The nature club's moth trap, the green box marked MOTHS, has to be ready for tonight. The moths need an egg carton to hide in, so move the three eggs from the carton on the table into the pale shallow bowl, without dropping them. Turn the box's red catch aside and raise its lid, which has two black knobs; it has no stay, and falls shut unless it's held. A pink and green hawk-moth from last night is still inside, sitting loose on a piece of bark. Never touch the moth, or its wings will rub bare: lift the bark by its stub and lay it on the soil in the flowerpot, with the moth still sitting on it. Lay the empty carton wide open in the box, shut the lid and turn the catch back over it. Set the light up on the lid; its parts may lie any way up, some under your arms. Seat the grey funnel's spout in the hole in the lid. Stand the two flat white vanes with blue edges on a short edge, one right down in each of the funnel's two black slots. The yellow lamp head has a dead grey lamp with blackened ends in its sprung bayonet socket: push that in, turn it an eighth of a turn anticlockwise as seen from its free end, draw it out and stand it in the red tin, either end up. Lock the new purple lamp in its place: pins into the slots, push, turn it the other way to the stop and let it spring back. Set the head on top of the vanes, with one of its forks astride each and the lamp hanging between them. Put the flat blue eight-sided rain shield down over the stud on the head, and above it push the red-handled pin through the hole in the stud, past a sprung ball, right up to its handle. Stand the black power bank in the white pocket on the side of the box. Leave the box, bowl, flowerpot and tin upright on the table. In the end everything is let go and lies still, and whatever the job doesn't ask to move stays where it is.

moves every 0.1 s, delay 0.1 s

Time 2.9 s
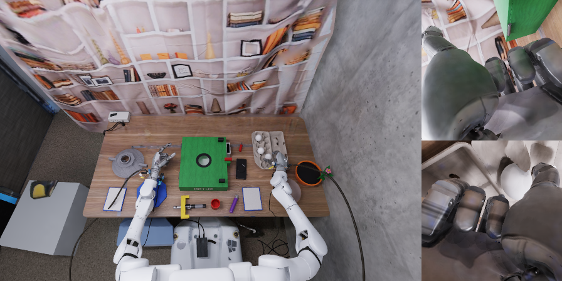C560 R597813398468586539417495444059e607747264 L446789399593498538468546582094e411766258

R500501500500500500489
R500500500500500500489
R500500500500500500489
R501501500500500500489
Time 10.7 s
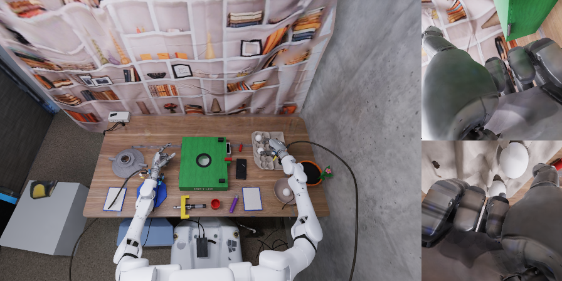C560 R587806410465592519467507406057e602743278 L446789399593498538468546582094e411766258

R501517500
R503513500
R502513500
R502508500
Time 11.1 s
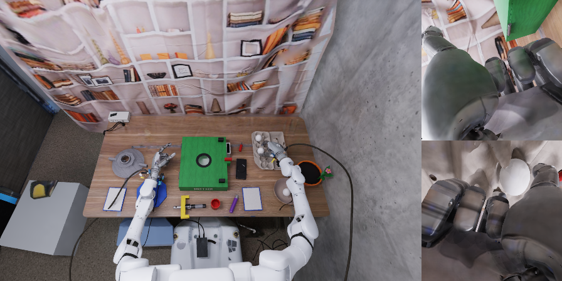C560 R587812410465592519467507406057e600744280 L446789399593498538468546582094e411766258

R501503500
R502499500500501500495
R501500500500501500495
R501500500500500501489
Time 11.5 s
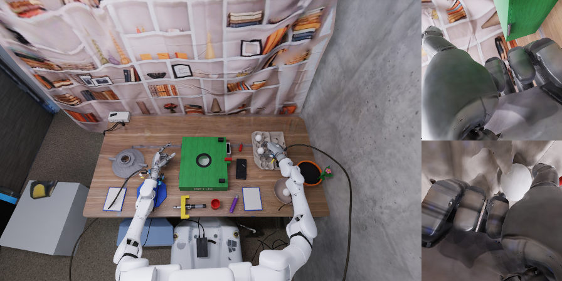C560 R587813410465592519466507406055e599745280 L446789399593498538468546582094e411766258

R502500500500500500489
R502500500500500500489
R500500500500500500489
R501500500500500500489
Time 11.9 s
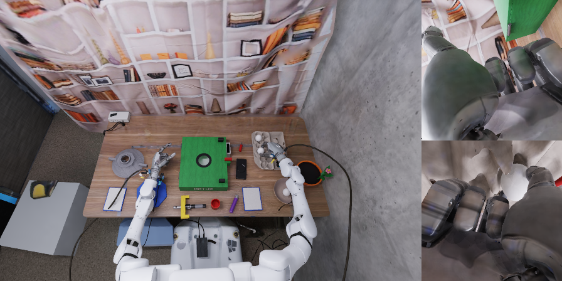C560 R587813410465592519467507406040e599745281 L446789399593498538468546582094e411766258

R501500500500500500495
R501500500500500500495
R501494500500501500495
R501487500500501500505
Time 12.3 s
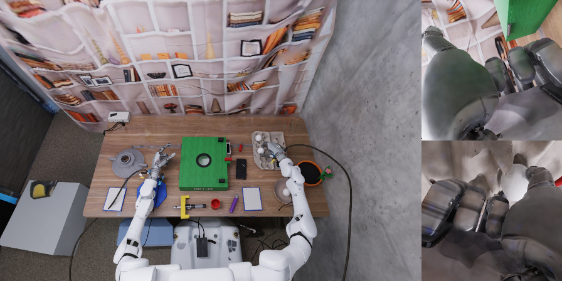C560 R587812410465592519466506406040e600744280 L446789399593498538468546582094e411766258

R500473500
R500462500
R500473501
R500489501
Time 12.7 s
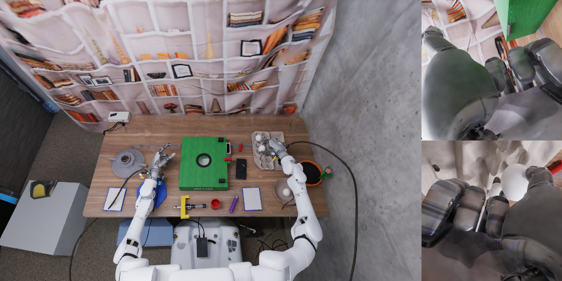C560 R587801411465592520466507406040e603742277 L446789399593498538468546582094e411766258

R500501498
hold
hold
hold
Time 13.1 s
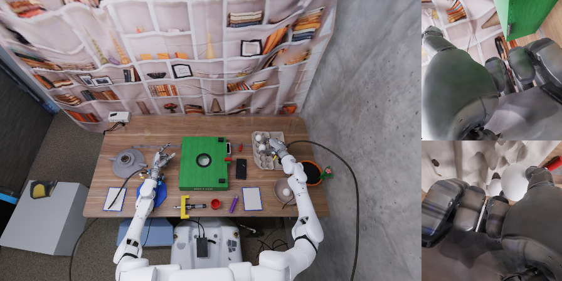C560 R587802410465592519466507406040e605742274 L446789399593498538468546582094e411766258

hold
R502490490502501504500
R503481479505502507500
R511479465507502507500
R513481455507501508500
R517489450506500507500
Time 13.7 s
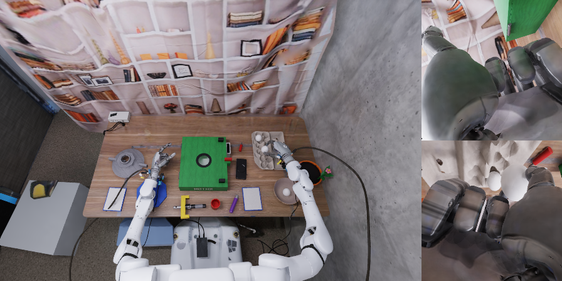C560 R591792399455584528462511408040e612739262 L446789399593498538468546582094e411766258

R518494448504499505500
R520502447503499504500
R521505447502498503500
R521512446501497502500
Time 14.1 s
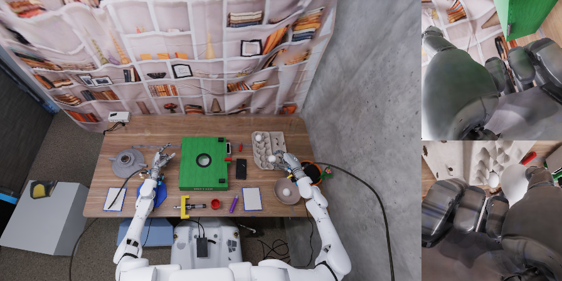C560 R598789379447579532464514408040e618733246 L446789399593498538468546582094e411766258

R522514447501497501500e499503467
R521518448500497500500e496511470
R522518451501497500500
R518520458501497500500
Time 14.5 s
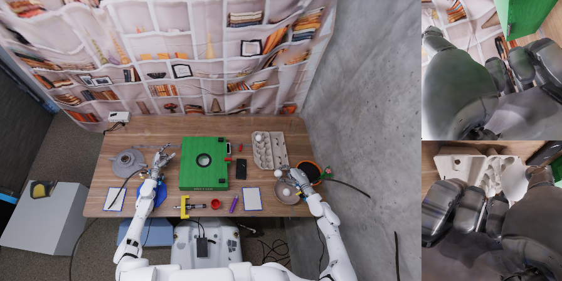C560 R606795359445578530470515406040e619734235 L446789399593498538468546582094e411766258

R515526462500497499500
R509530476
R505532490
R501523499
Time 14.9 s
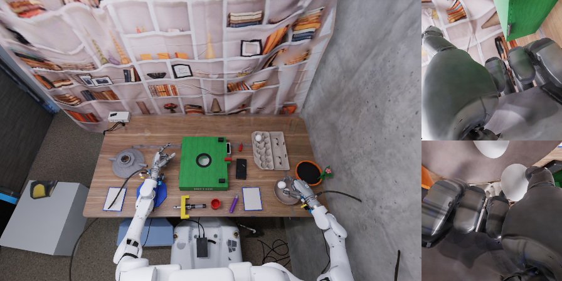C560 R610807348445579528473515405040e617738234 L446789399593498538468546582094e411766258

R500516502
R501509502
R500507501
R500503501
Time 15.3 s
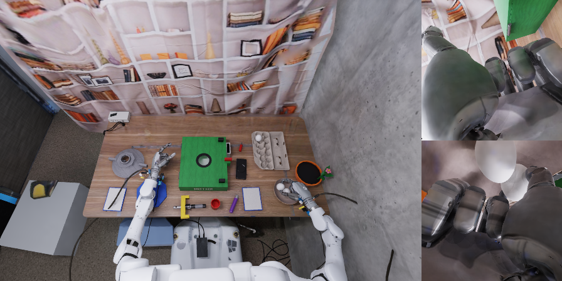C560 R610812348445579529472515405040e615742237 L446789399593498538468546582094e411766258

hold
R500500500501500501520
R500500500501500501520
R500501500500500500509
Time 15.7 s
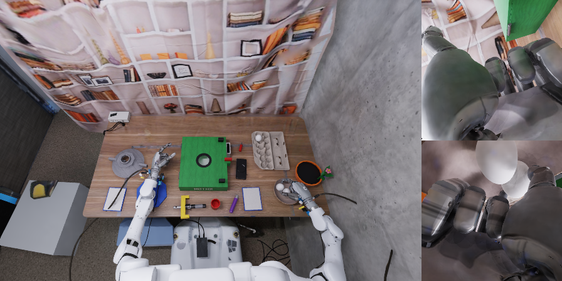C560 R610812348444578529472516405053e614743237 L446789399593498538468546582094e411766258

hold
hold
hold
hold
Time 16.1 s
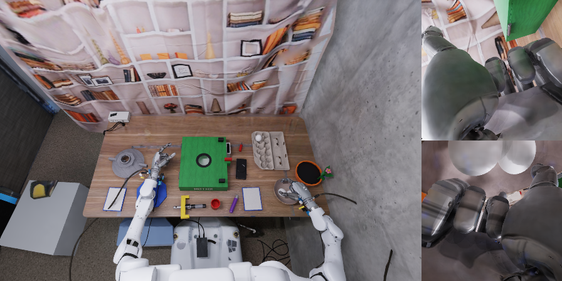C560 R610812348445578529472516405053e614743237 L446789399593498538468546582094e411766258

hold
hold
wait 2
R500490500
R500480500
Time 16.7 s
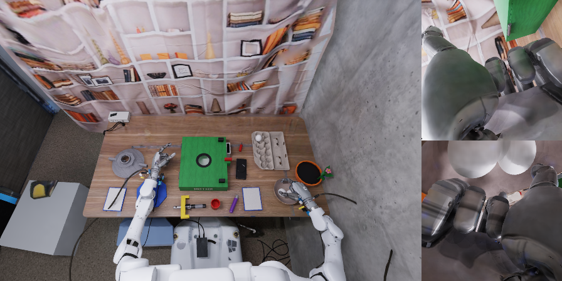C560 R610811348445578529472515405053e615741236 L446789399593498538468546582094e411766258

R497468506499501501500
R493463511498502502500
R487468528497503503500
R484476542496505504500
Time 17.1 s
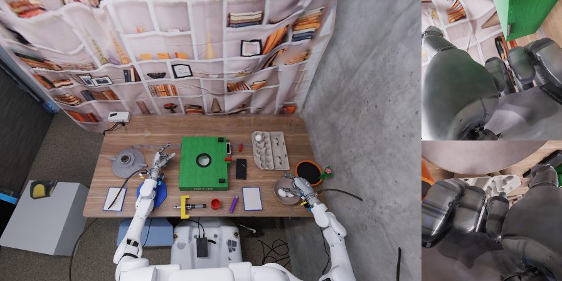C560 R608798355444577529467512406053e618734234 L446789399593498538468546582094e411766258

R482482552497506504500
R481485556498506504500
R482490558498506503500e492518531
R483491559498506503500e489521536
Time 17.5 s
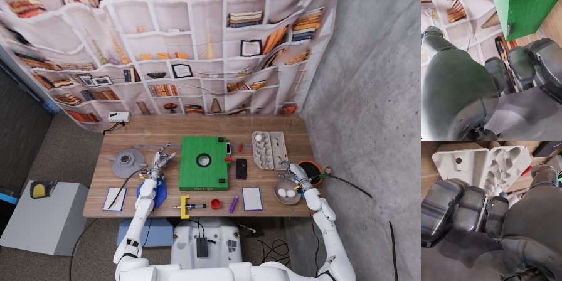C560 R602794376444577531458505409054e617735243 L446789399593498538468546582094e411766258

R483491562498507503500
R484492562499507502500
R484496561499508502505
R484498561498509502505
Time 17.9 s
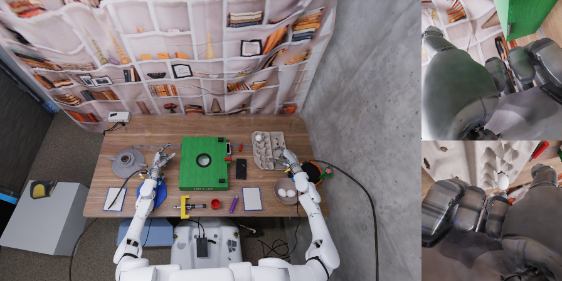C560 R596794399445576534448501415055e610743259 L446789399593498538468546582094e411766258

R484499561497510502500
R484501561497510502500
R484506559496513502500
R485510558496516501500
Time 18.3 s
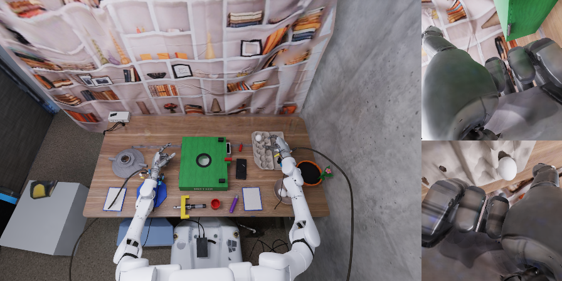C560 R591797422450578538434495425057e598747278 L446789399593498538468546582094e411766258

R486513544495517501500
R489515530494516500500
R495509515497509500500
R497501506
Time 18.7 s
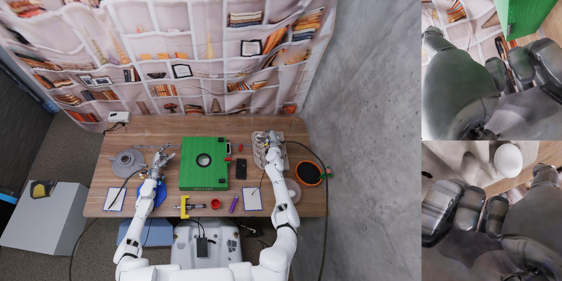C560 R585803434458580542421490440057e584747292 L446789399593498538468546582094e411766258

R502499501
hold
R500498501
hold
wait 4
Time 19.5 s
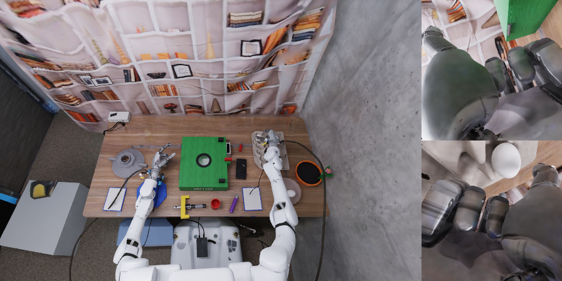C560 R586803435458580543420490440057e583746294 L446789399593498538468546582094e411766258

hold
R499509500
R499518500
R499521499
R499518498
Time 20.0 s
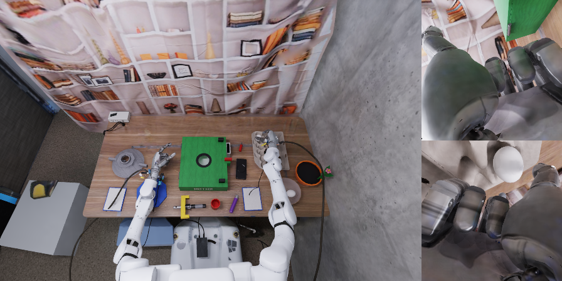C560 R586807435458580543420490440057e581746295 L446789399593498538468546582094e411766258

R500515499
R499515499
R499510499
R499504500
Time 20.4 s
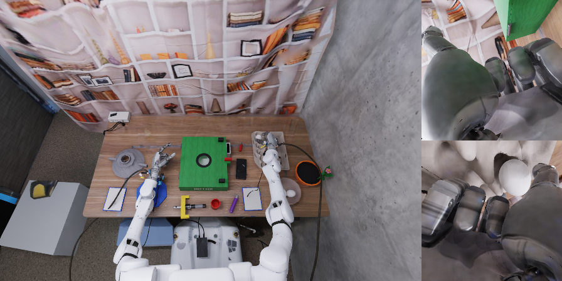C560 R586811435458580543420490440057e578746296 L446789399593498538468546582094e411766258

R499503499499500499495
R499503499499500499495
R499503499499500500489
R499503499500500500489
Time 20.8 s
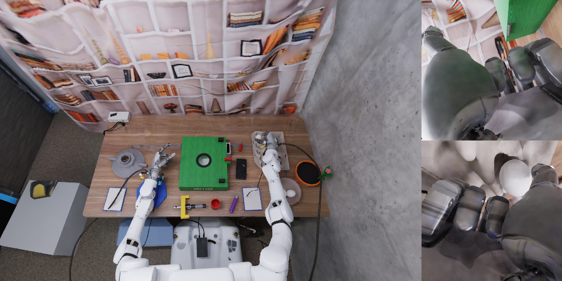C560 R586812435459580543420491441049e578746297 L446789399593498538468546582094e411766258

R498503499500500500489
R499504498499500500489
R500505497499500500489
R500504497499500500489
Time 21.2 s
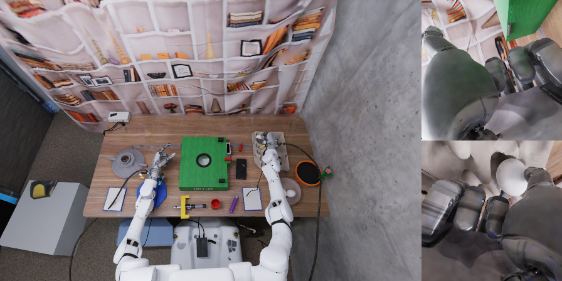C560 R586811435458580544420491440036e578746297 L446789399593498538468546582094e411766258

R500504498499500500495
R500505498499500500495
R500499498499500500495
R500492497499500500505
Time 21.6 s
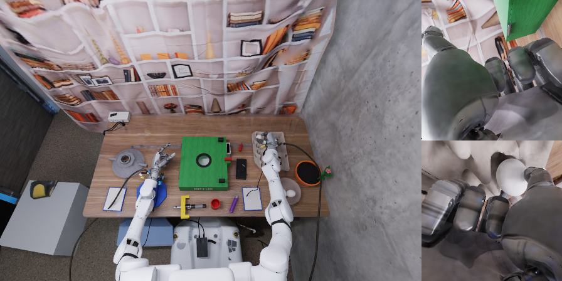C560 R586811435458580543420490441036e579746296 L446789399593498538468546582094e411766258

R500477498
R499464500
R498474502
R497490501
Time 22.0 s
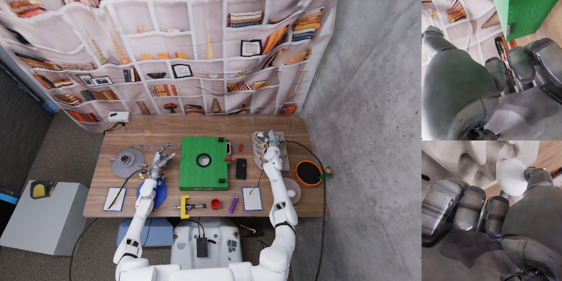C560 R586801435458580543420491441036e583746294 L446789399593498538468546582094e411766258

R498502498
R499502499
hold
hold
